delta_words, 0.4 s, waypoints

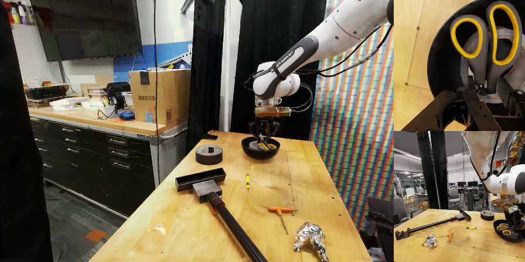R 289 353 859, 0 100 0, -100 0 7, 35. Camera 420, -1 32 95, 100 4 0

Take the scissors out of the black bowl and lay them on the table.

R right 1 up 1 near 2 ccw 1 close 35
